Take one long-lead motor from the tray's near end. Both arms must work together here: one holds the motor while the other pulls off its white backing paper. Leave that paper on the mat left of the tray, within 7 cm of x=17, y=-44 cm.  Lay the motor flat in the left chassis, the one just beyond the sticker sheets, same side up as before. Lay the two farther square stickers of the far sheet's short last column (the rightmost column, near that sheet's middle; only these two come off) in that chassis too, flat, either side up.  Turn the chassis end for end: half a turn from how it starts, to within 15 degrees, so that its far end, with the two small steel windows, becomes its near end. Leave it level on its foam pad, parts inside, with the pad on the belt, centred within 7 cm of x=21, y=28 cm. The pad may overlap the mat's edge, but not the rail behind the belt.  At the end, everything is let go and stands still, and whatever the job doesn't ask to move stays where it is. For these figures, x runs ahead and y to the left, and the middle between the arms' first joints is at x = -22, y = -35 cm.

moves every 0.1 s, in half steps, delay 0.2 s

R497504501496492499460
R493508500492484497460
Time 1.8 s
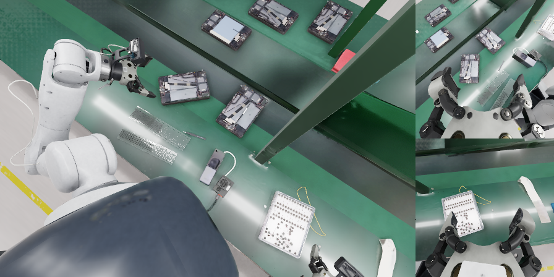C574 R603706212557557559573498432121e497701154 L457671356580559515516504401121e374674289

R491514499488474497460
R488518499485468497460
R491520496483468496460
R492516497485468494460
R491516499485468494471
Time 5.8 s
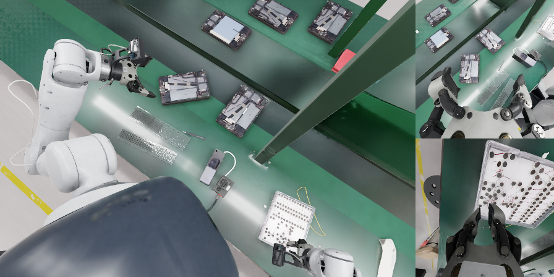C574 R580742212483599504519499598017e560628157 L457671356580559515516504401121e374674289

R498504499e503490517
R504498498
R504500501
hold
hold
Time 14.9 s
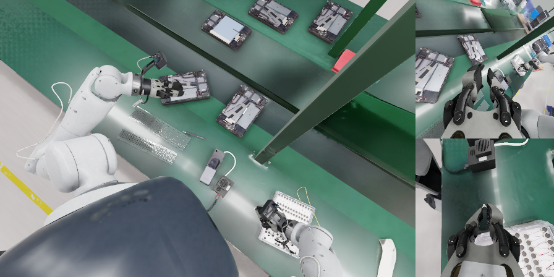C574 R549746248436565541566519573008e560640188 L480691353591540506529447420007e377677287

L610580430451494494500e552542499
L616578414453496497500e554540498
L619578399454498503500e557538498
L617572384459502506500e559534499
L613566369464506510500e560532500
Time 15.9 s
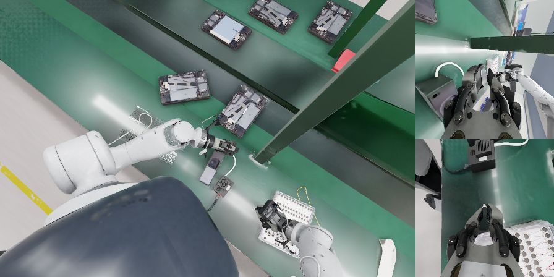C574 R549746248436565541566519573008e560640188 L533729303587545482541412478007e404695286

L542528359494518515500e552512501
L530524373499516516500e548508501
L519522387503516514500e543506500
L511516401505516511500e538504501
L505516421505514511500e532504500
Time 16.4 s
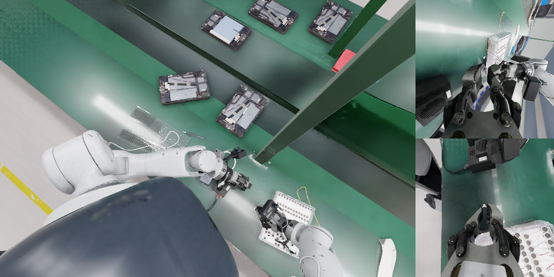C574 R549746248436565541566519573008e560640188 L544738268575557468553418477007e417698286

L503510439506510509500e526502501
L502508458506506506500e519502501
L501502474503506502500e512500501
L501500491e504500501
hold
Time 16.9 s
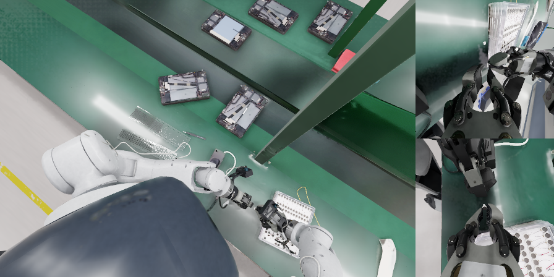C574 R549746248436565541566519573008e560640188 L545742251567565464557424469007e423699286

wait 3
L504502498
L506504494
L507504493
L506502494
L508502496
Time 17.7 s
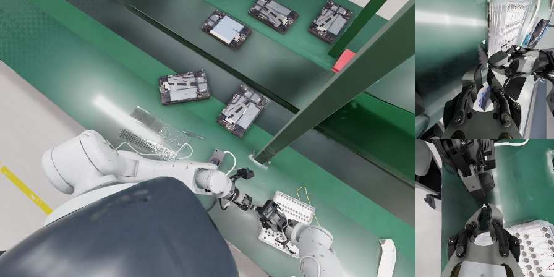C574 R549746248436565541566519573008e560640188 L545743250566565463557424468007e425699286

L504500498
L504502498
L506504499
L506506499
L506504499
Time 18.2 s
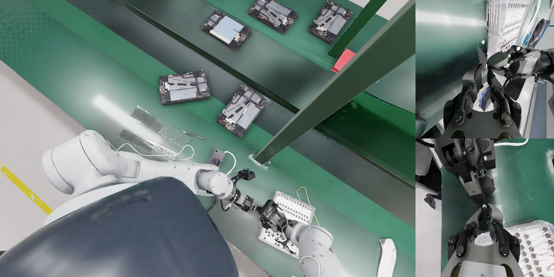C574 R549746248436565541566519573008e560640188 L547743249566565463557424468007e426699285

L504504498
L506502499
L507504497
L507504497
L504504498
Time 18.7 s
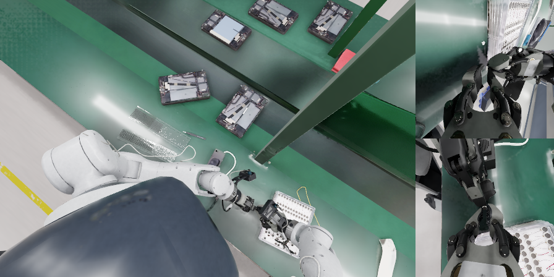C574 R549746248436565541566519573008e560640188 L548745248566565463557424468007e427699284

hold
hold
hold
hold
L503498499501500498495
L503498499500500500495
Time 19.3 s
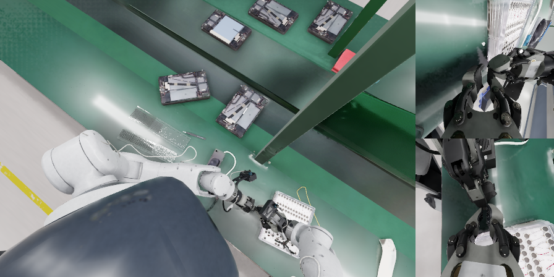C574 R549746248436565541566519573008e560640188 L548745248566565463557424468006e428699284

hold
hold
hold
L500502500498500499505
hold
hold
